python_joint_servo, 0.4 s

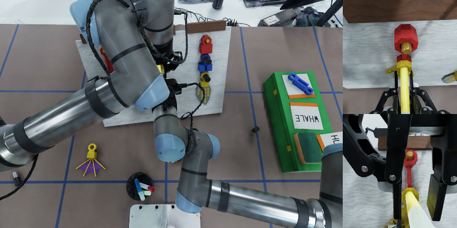R joints 18 -46 82 -54 38 59, 561 15 196, 92 11 -38, 12 -99 0, 30. L joints -43 -153 -85 -69 -120 -63, 533 11 265, -2 1 -100, 10 -100 -1, 29. Camera 199 -14 797, 34 -2 -94, -1 -100 2
right.servo_j([0.309, -0.801, 1.434, -0.936, 0.670, 1.023])
right.gripper.move(0.030)
left.servo_j([-0.744, -2.677, -1.479, -1.201, -2.086, -1.098])
left.gripper.move(0.029)

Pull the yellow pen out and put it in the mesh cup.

right.servo_j([0.310, -0.801, 1.435, -0.939, 0.673, 1.022])
right.gripper.move(0.014)
left.servo_j([-0.745, -2.677, -1.481, -1.190, -2.098, -1.093])
left.gripper.move(0.000)
